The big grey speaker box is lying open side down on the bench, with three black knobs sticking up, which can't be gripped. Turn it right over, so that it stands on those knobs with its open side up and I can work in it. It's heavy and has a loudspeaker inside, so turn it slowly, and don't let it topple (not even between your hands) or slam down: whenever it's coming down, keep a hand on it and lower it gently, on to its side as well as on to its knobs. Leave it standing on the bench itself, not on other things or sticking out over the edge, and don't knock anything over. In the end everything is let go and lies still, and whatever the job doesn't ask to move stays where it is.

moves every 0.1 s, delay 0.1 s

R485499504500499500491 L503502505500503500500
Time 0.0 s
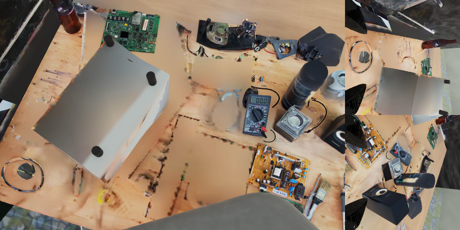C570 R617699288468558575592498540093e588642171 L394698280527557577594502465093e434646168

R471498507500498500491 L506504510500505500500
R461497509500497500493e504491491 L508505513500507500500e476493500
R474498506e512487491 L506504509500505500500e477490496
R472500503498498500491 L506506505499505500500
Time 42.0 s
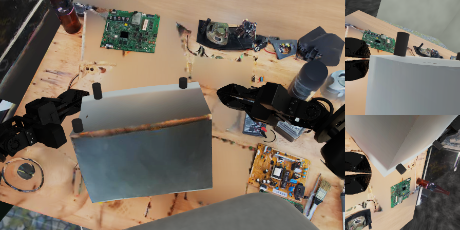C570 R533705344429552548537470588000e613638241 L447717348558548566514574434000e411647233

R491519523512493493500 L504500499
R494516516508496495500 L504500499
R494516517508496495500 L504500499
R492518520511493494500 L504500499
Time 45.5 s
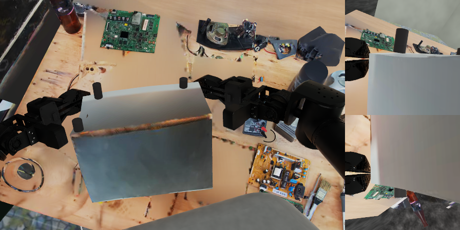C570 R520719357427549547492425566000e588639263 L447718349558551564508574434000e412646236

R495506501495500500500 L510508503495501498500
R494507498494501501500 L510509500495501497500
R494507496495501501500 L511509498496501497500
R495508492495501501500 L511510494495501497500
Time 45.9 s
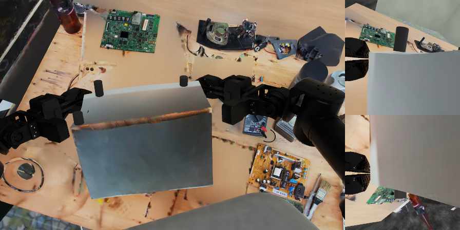C570 R520722358428552545493430571000e584639265 L448721350558553561510570429000e413646239

R496509489494501501500 L511510492495500498500
R497509488495501502500 L510511491495500498500
R497508487495501502500 L510511490495500497500
R497510486494501502500 L509511489495500497500
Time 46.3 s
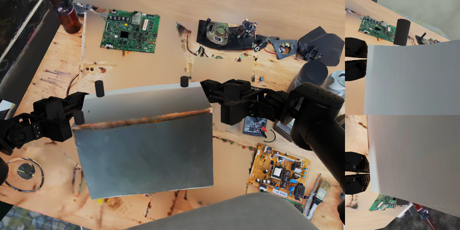C570 R520726354429555544496435576000e584640264 L450725347559556558512565425000e415646239

R496509486495501502500 L508511490496500497500
R496509486495501502500 L507512489496500497500
R497509485495500501500 L507512489495500497500
R497509486495501502500 L506510490495500497500
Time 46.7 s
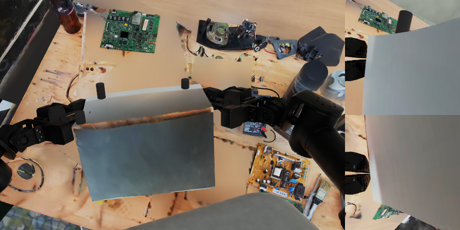C570 R521730350430558541499441580000e585642261 L451729343561558554514559421000e416647239

R497508486495501502500 L506509491495499497500
R497507486494501502500 L505509492495499498500
R496506487495501502500 L505508493496499497500
R495504490496502503500 L506505495497499497500
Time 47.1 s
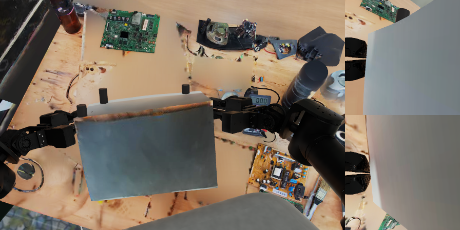C570 R523736345431561539501447585000e586643259 L452735338561562550516552416000e417648239

R494504489495501503500 L507505495497499497500
R494504490495501503500 L508504497497499497500
R493503491496502503500 L507504497497499496500
R492504491496502503500 L507504497497498496500
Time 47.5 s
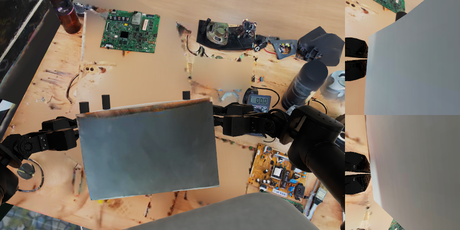C570 R524740340432563536504454589000e586645257 L452740334561564546518545412000e419649239

R491502491496501503500 L507501500498499497500
R491498496497500503500 L508497503500499497500
R490496497498500504500 L507496505500499497500
R489495498499500504500 L507495505500499497500
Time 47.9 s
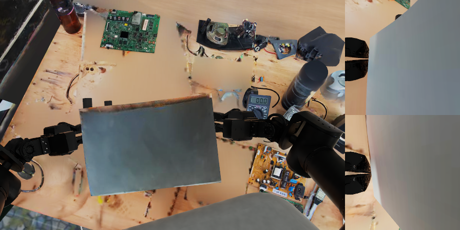C570 R526744337432566534506459591000e586646256 L453744331562566543520540411000e420649240

R488494498499500504500 L506496505
R487493499500500504500 L506493507502499497500
R487493499500500504500 L507493507501499497500
R487494498500500503500 L507495505
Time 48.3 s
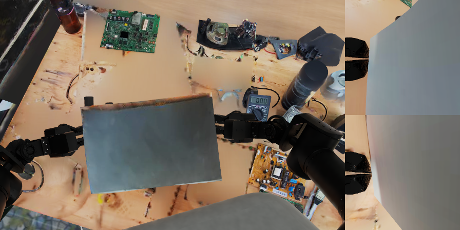C570 R526745336432565533507461592000e585646256 L453745330562566542521538410000e420649240

R488495497499500503500 L507496504
R488496497499500503500 L507497504501500498500
R488497497500500503500 L507498504
R488497497500499503500 L507497504
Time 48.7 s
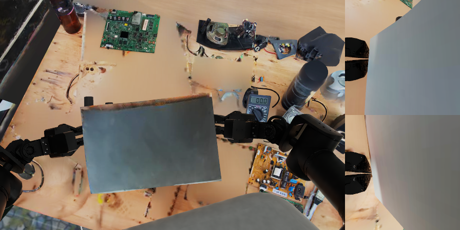C570 R526745336432565534509462592000e585646255 L453745330562565543522538410000e421649241

R488496497500499503500 L507497503
R488496497 L507497503
R488496497 L507497503
R488497497 L507497502
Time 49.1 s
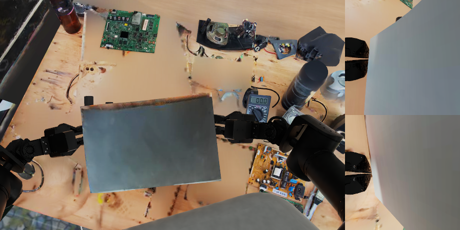C570 R526745336432565534510462592000e585646255 L453745330562565543522538410000e421649242

R488497497 L507497502
R488496497 L507497503
R488496497 L507497503
R488496497 L507497502
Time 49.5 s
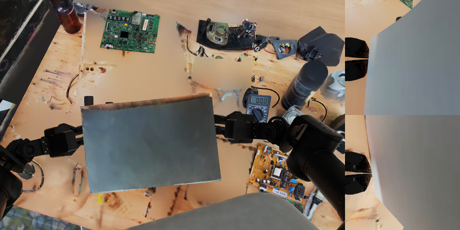C570 R526745336432565534510462592000e585646255 L453745330562565543522538410000e421649241

R488497497 L507497502
R488497497 L507497503
R488496497 L507497503
R488496497 L507497502
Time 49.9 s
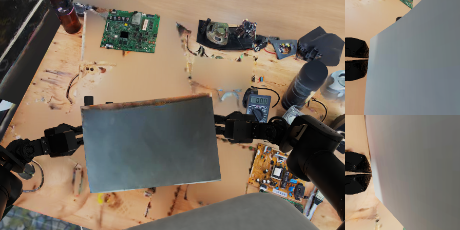C570 R526745336432565534510462592000e585646255 L453745330562565543522538410000e421649241

R488496497 L507497502
R488497497 L507497503
R488497497 L507497503
R490496497 L506497502
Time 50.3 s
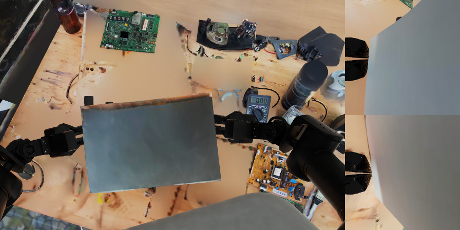C570 R526745336432565534510462592000e585646255 L453745330562565543522538410000e421649241

R491496497 L504497502500500499500
R493497497500499501500 L503497502
R494496498 L503497502
R495496498 L502497502501500500500
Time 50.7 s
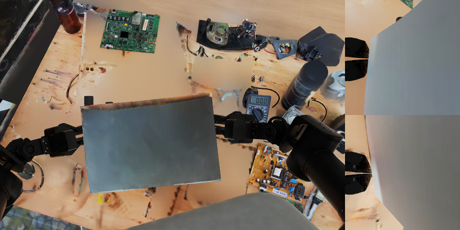C570 R526745336432565534510462592000e586646255 L453745330562566543523537410000e421649241

R496496498500500501500 L501497502e499502494
R496497499 L500497501
R497496499 L499497502
R497497500501500501500 L499497502501499500500
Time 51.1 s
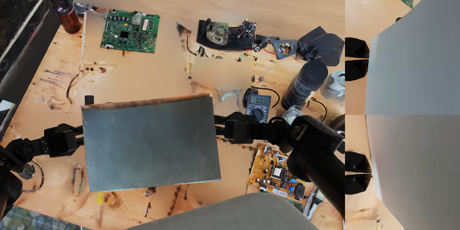C570 R526745336432565534510462592000e587646254 L453745330562566542522537410000e421649240

R498496500 L498497502e498501494
R498496500 L498497502
R499497501500500500500 L497497503
R498497501 L498497503501499500500
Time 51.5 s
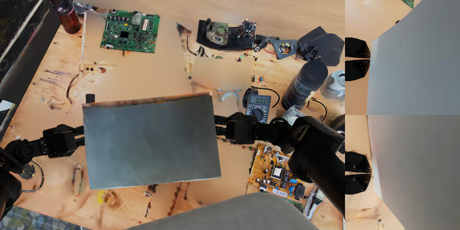C570 R528745336433566535510462592000e588646253 L452745330561566543522537410000e420649239

R498496501 L497497503
R498496501 L497497503
R498497501 L498497503501499500500
R497496500501500501500 L498497503
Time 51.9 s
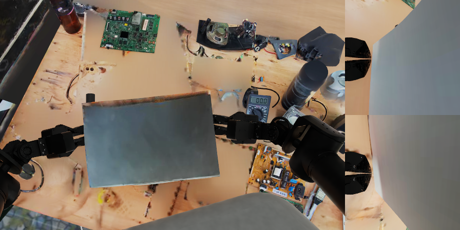C570 R529745336434566535510462592000e589646253 L450745330561567543522538410000e419649239

R498496500 L498497503
R497496500 L497497503501499500500
R497497501500500501500 L497497503
R497497501 L497497502500499501500
